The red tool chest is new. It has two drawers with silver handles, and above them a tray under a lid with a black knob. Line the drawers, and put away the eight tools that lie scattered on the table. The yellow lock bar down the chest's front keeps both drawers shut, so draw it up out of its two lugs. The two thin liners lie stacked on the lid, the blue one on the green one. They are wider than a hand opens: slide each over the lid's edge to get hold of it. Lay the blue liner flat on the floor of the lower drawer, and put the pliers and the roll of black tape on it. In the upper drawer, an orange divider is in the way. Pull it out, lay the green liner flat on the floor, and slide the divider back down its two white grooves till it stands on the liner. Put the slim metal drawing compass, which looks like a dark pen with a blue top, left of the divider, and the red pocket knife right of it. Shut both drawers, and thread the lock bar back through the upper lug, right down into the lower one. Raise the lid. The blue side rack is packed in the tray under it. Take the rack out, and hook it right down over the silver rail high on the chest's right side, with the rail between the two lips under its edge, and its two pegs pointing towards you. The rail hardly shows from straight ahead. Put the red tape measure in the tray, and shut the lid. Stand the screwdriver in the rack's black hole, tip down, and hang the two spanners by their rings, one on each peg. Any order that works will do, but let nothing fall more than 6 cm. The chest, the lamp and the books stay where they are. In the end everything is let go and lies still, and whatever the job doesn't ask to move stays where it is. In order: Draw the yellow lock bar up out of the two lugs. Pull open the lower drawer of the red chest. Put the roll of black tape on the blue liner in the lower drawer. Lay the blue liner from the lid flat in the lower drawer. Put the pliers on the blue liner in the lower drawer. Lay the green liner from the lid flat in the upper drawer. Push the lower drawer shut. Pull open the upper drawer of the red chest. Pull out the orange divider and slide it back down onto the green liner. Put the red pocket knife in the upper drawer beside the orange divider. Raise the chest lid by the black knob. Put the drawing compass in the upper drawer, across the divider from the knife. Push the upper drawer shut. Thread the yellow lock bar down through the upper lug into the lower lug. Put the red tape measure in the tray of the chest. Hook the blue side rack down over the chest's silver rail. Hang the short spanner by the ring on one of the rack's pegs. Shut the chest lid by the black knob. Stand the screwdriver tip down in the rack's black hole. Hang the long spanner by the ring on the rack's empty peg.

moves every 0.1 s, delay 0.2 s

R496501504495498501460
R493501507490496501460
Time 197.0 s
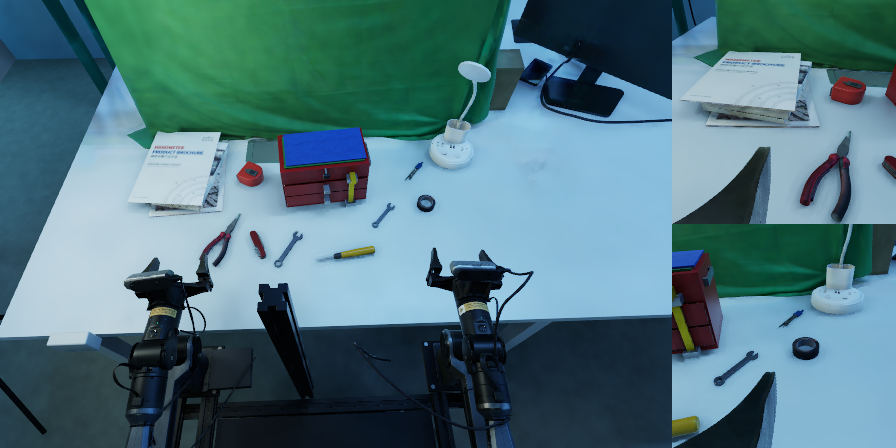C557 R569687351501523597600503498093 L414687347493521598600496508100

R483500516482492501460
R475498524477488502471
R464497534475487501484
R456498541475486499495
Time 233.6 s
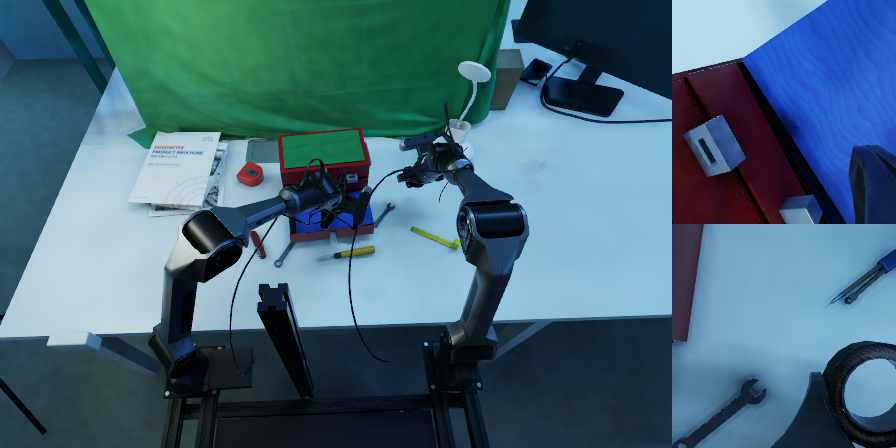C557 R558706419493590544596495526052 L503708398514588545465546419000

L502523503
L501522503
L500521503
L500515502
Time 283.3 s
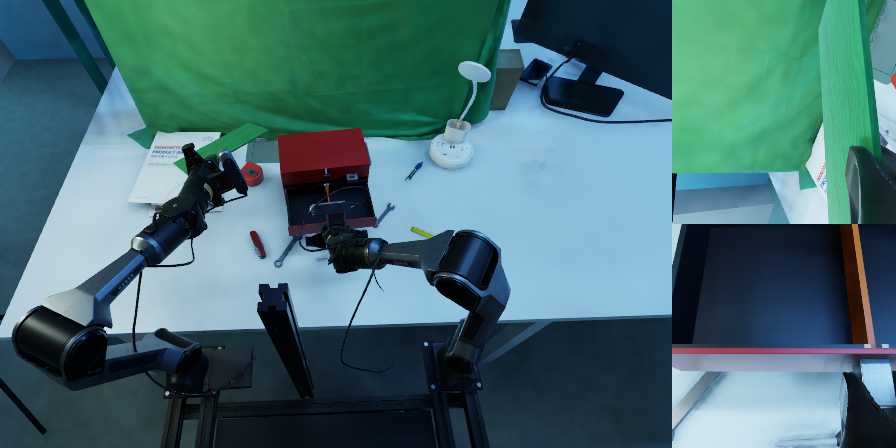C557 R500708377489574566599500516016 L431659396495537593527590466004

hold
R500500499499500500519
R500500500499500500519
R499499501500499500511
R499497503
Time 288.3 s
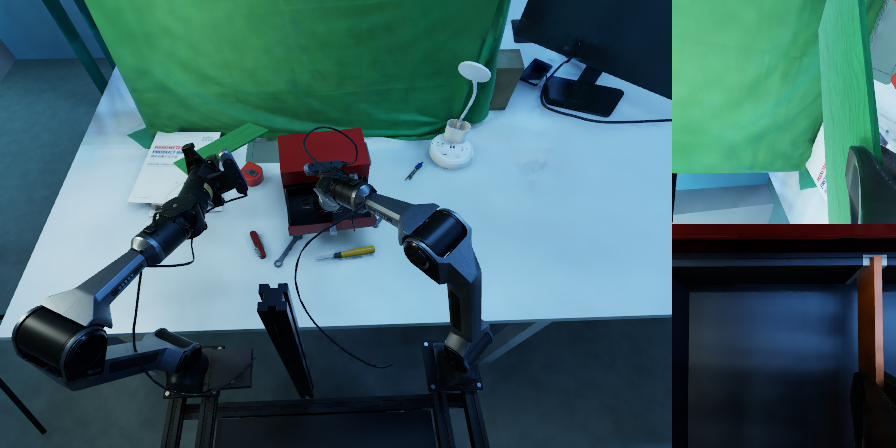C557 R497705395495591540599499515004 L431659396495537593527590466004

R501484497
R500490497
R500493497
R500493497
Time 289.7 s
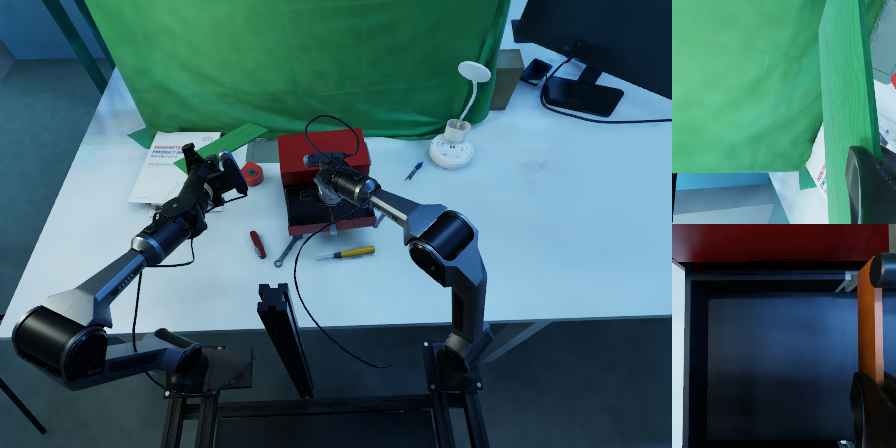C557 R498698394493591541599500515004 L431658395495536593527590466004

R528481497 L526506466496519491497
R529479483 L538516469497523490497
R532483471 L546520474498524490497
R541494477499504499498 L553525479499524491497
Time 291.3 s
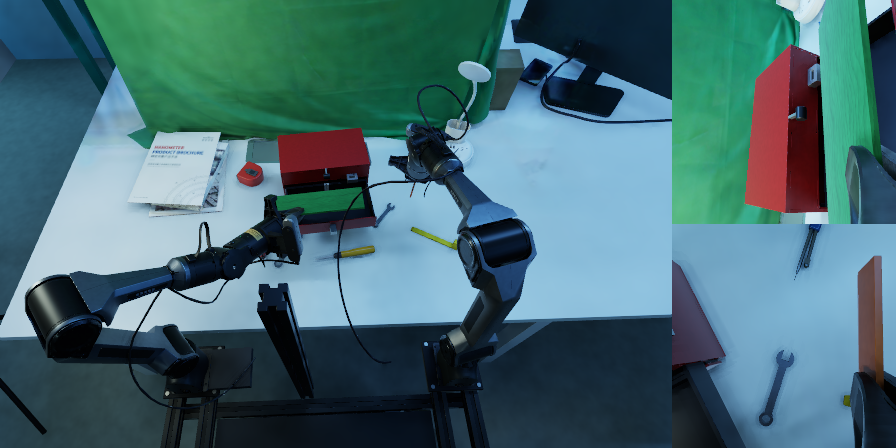C557 R558688409515591538592502460004 L485680374554536576508588453004

R510504507499504499498 L509521526504492506497
R504504503 L501526521502495503497
R503504502 L498526517502497501497
R503505502 L496516512502497500497
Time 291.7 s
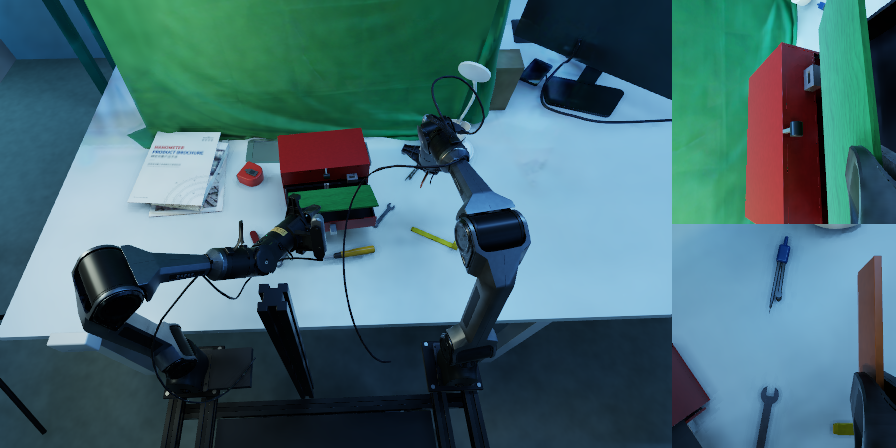C557 R561688411517591537589502455004 L490686380547538580505589455004

R503505502 L495509507
R502504502 L494507504
R502502501 L494507503
L494507503
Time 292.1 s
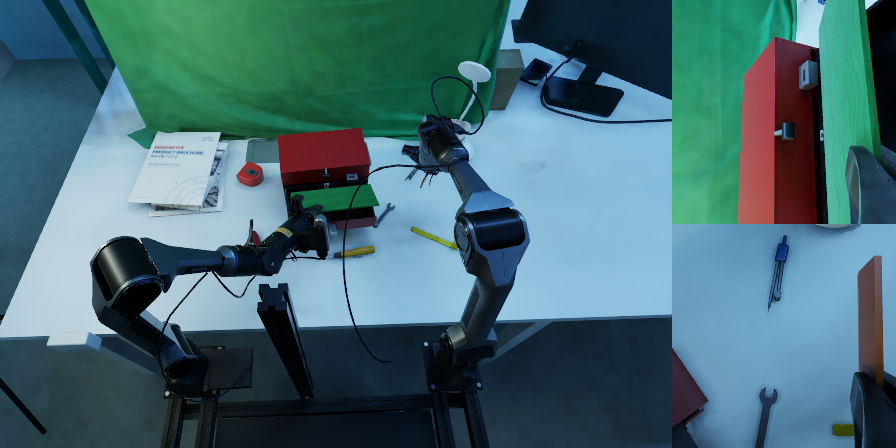C557 R562689412517591537589501455004 L490688382547536581506590457004

L494507503
L495506502
L496504502
L497502501
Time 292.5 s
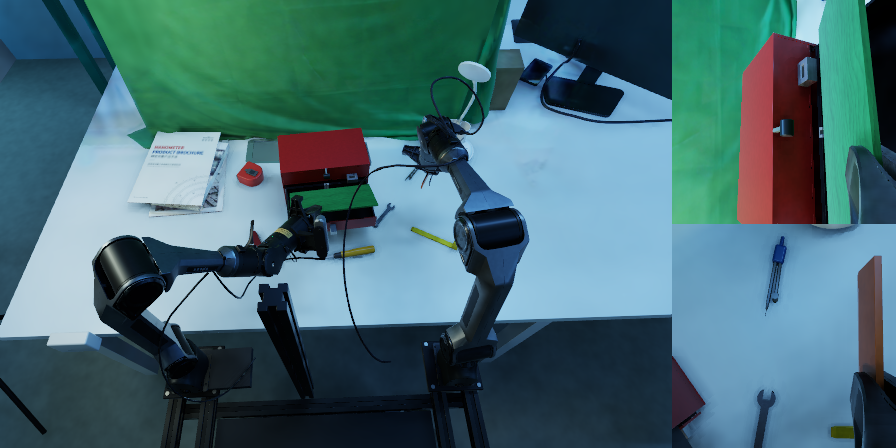C557 R562689412518591537589501455004 L490689382546536581506590457004

hold
hold
hold
hold
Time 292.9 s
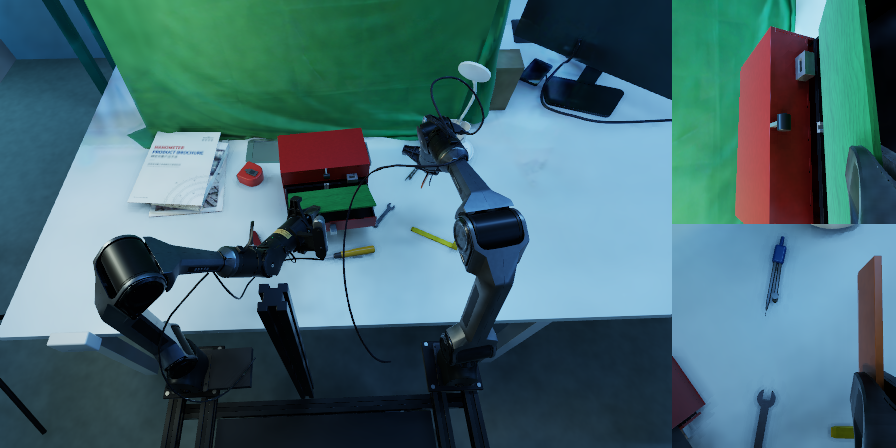C557 R562689412518591537589501455004 L489690383545536582506590457004

L500502500
L499505500
L499506501
L499506501
L500505501
L500504500
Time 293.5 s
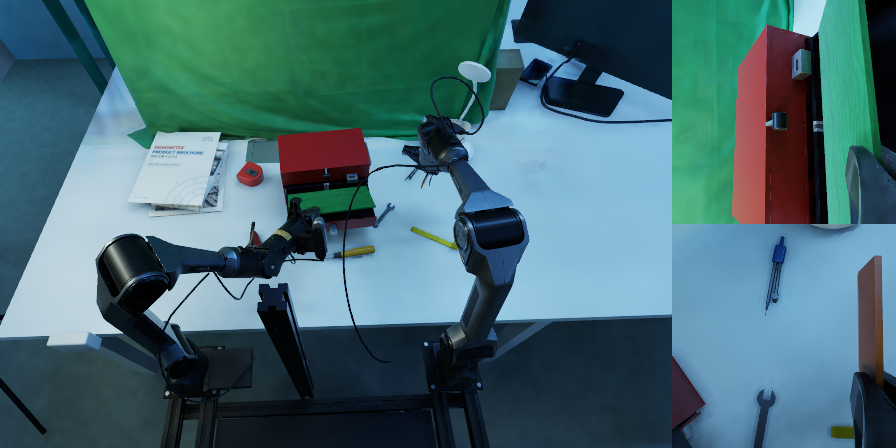C557 R562689412518591537589501455004 L489691383545536582506590457004

L500503500
L500503501
L500504501
L500504502
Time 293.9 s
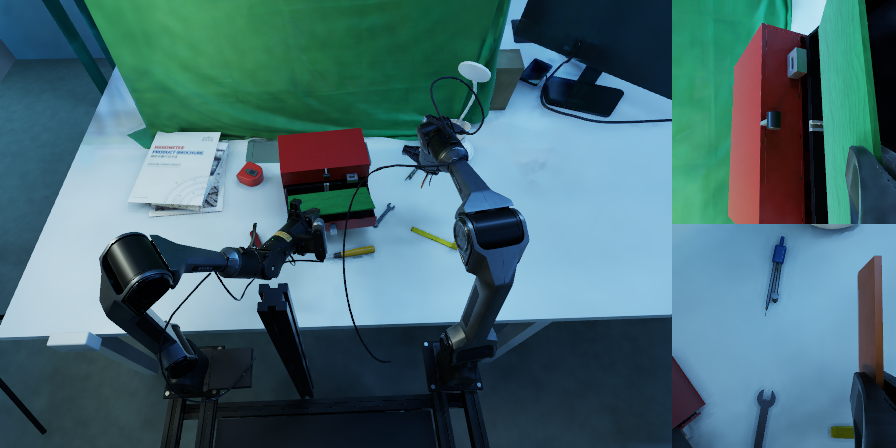C557 R562689412518591537589501455004 L489693383545536582506590457004

L500505503
L500506505
L499508507
L499509509
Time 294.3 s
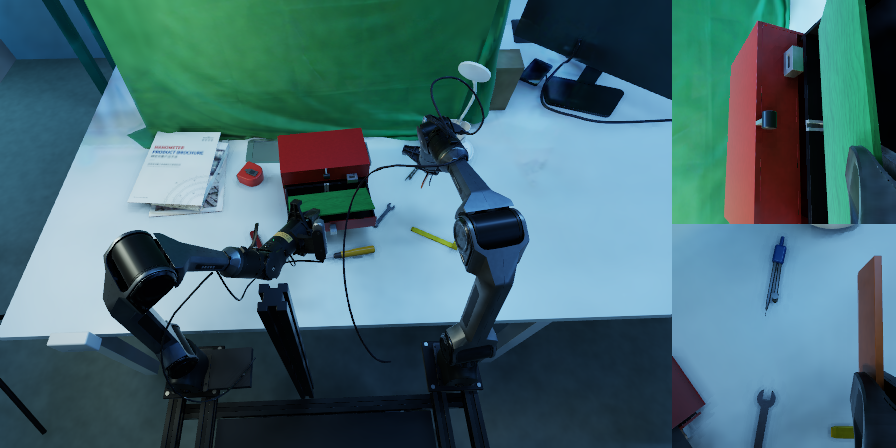C557 R562689412518591537589501455004 L488694384545536581506590457004

L500509510
L500508511
L500507511
L500506511
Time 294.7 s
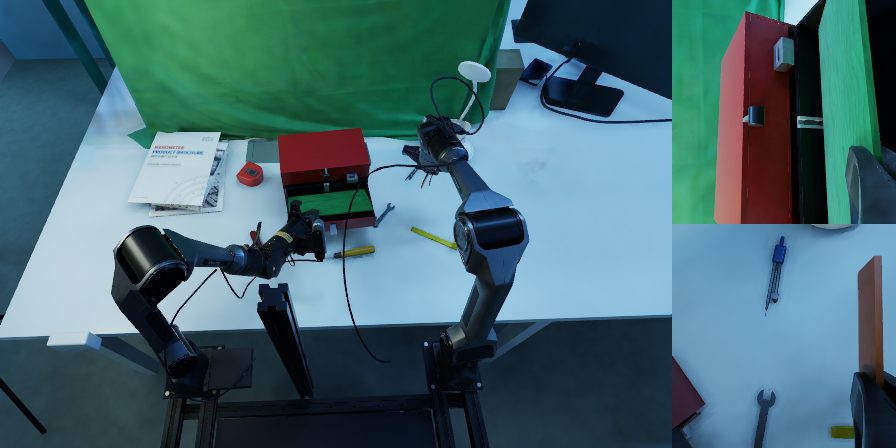C557 R562689412518591537589501455004 L488699386545537581504590456004

L501502508
L501502505
L501503502499500500514
L501503502499500500513
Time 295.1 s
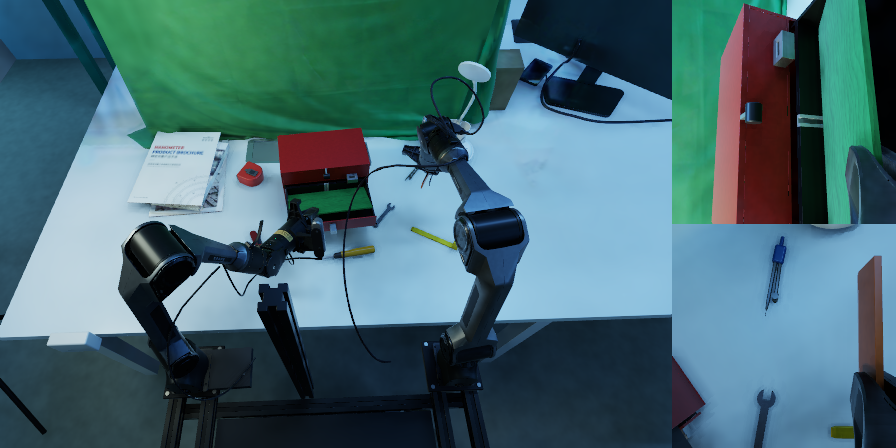C557 R562689412518591537589501455004 L488699388546535582506591458005

L501503501498500500509
L501508499496501501500
L501508498496501501500
L501508498497501501500
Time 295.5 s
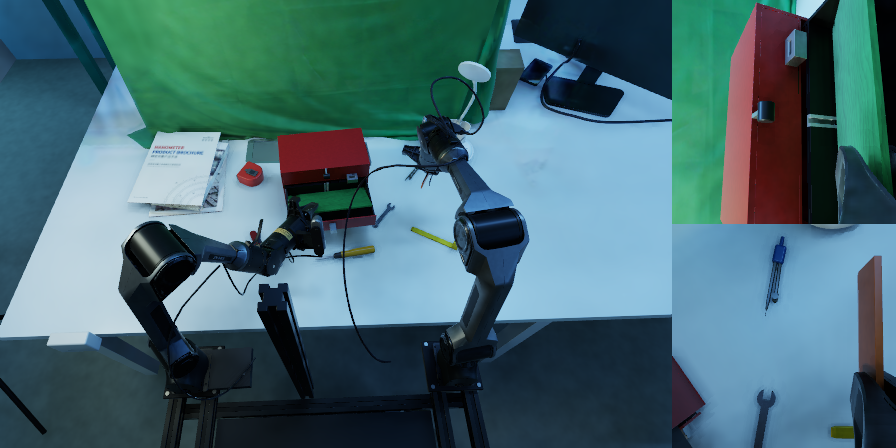C557 R562689412518591537589501455004 L487698390546533583507591460015

L501508497492501501500
L501508497488501500500
L501507495479502499500
L500506493473502498500
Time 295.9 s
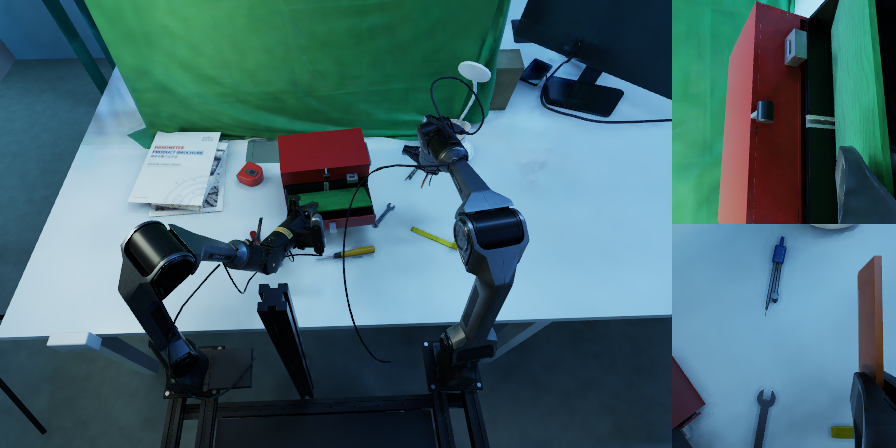C557 R562689412518591537589501455004 L488698390546536581507589456015

L501504489471502498500
L501500485473502497500
L502491482481503497500
L502482480488502496500
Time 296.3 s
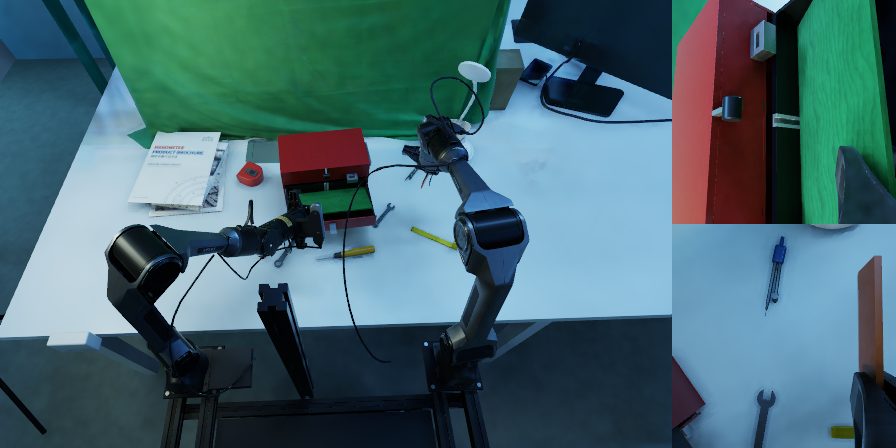C557 R562689412518591537589501455004 L488701388548558566508571430015

L503476482494503495500
L503473485498503495500
L504476492501501495500
L504480498503500496500
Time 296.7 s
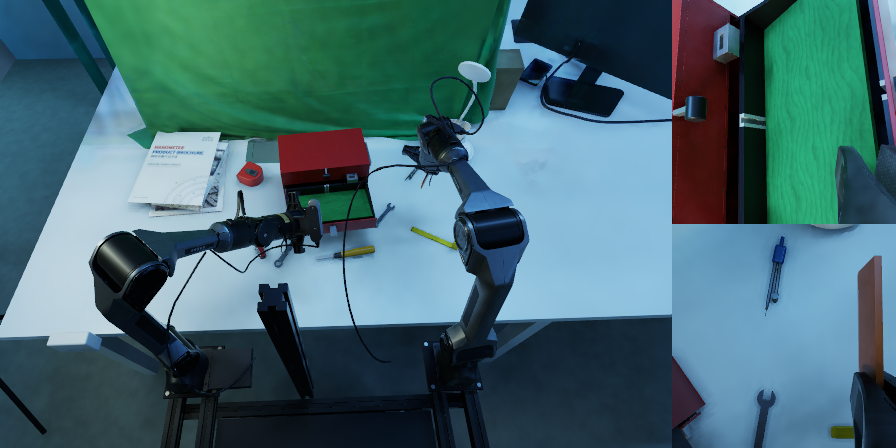C557 R562689412518591537589501455004 L488698381551566555508560420015

L504483501504500497500
L504484501504500497500
L503484501504500497500
L504484502504500497500
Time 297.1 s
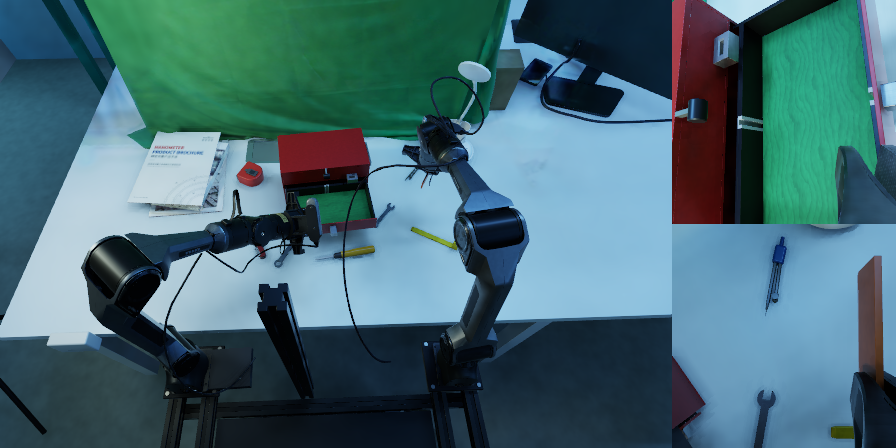C557 R562689412518591537589501455004 L488698381552566554509559420015

L503487502504500498500
L502491502503500499500
L501494502
L501497502
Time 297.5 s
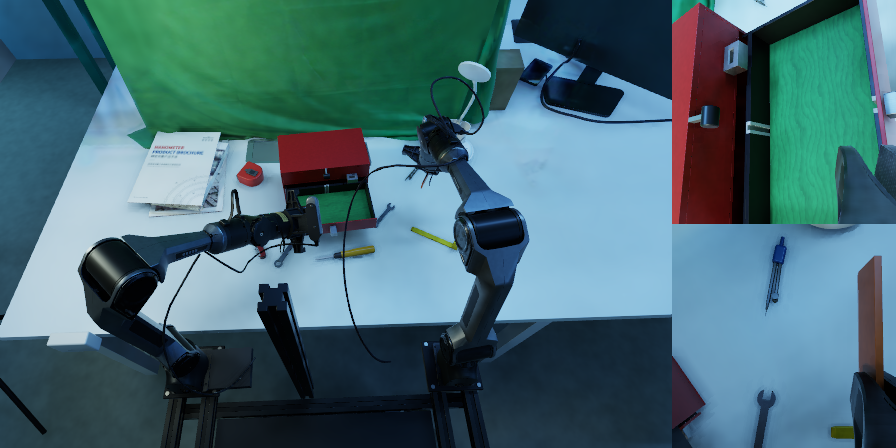C557 R562689412518591537589501455004 L489695380553564555510560421015

L500498502
hold
hold
hold
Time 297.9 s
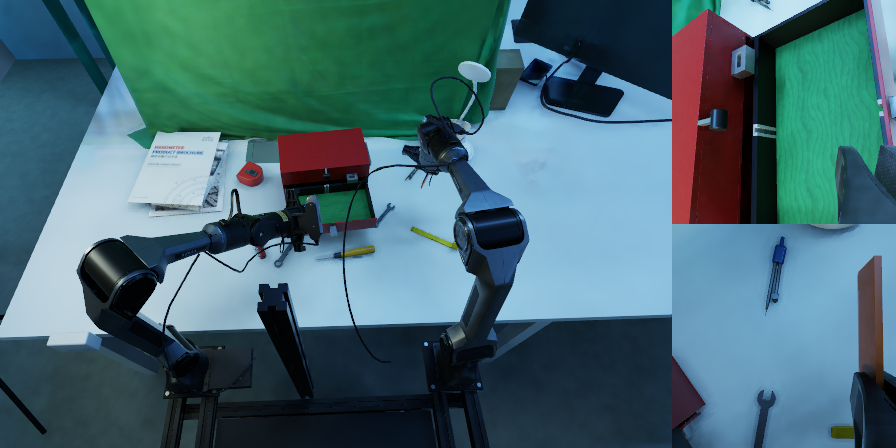C557 R562689412518591537589501455004 L489694381554563556510562422015

hold
R488499496500496500498 L496496500496497498526
R477499491500492500498 L492492501492494497526
R456496482500485500498 L480487500487487492513
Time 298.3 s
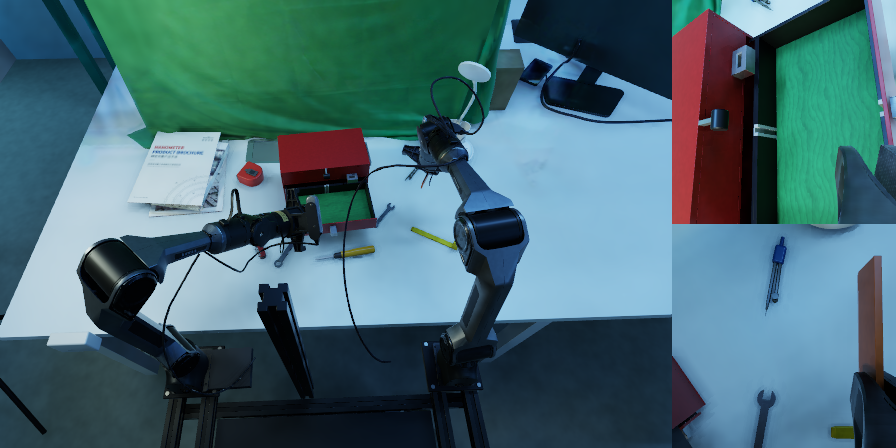C557 R561690411518592536590500456004 L489693381554563556512560421034

R438493476501479500498 L470486500483481489500
R427492470501475500498 L464489500479476487500
R423494466501473500498 L463495499476474487500
R424498462501473500498 L463499499476473488500
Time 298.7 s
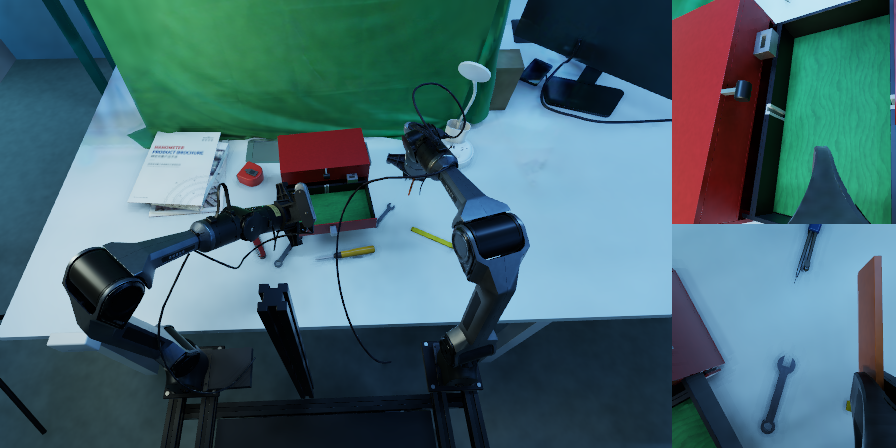C557 R543689403510591539597500476004 L480687381551565557537543418041

R425501459501474501498 L463501499476472488500
R433503462501476501498 L461504499477471489500
R440503467501478500498 L461506499477471490500
R453503488501485500498 L463510499477471491500
